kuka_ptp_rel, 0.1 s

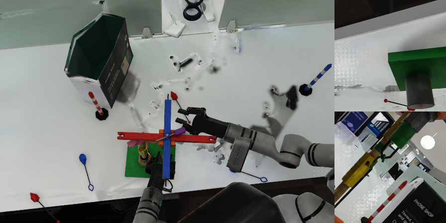R joints -2 92 -147 -66 33 -52 -43, 358 -165 160, 82 56 -7, 44 -56 71, 26. L joints -16 -109 160 89 -135 25 -78, 298 -60 80, 57 -65 -50, 75 66 0, 34. Camera 124 49 1017, 30 -20 -93, -57 -82 0

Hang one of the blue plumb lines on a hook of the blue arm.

R: GRIP(26.5)
L: PTP_REL {A1 0.16, A2 0.21, A3 0.09, A4 0.19, A5 -0.02, A6 0.05, A7 0.05}
L: GRIP(34.4)
